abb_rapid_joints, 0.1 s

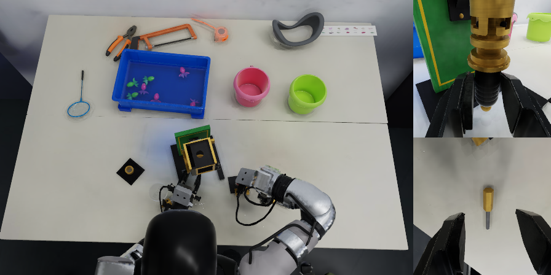R joints -81 -62 91 -10 50 71 25, 226 -219 56, -7 -16 -98, 92 -39 -1, 52. L joints -14 9 -42 27 -5 -30 24, 292 -1 66, 94 -35 0, -35 -94 -2, 25. Camera 24 -32 1079, 35 0 -94, 2 -100 1
T_ROB_R: MoveAbsJ [-81.1,-62.4,91.4,-10.3,50.0,70.8,24.6], vmax, fine, tool0;
T_ROB_R: g_MoveTo 52.1;
T_ROB_L: MoveAbsJ [-14.2,8.6,-42.2,26.9,-4.9,-30.1,23.8], vmax, fine, tool0;
T_ROB_L: g_MoveTo 24.8;

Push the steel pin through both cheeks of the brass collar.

T_ROB_R: MoveAbsJ [-80.8,-62.4,91.4,-9.9,49.8,70.4,24.3], vmax, fine, tool0;
T_ROB_R: g_MoveTo 50.7;
T_ROB_L: g_MoveTo 0.0;
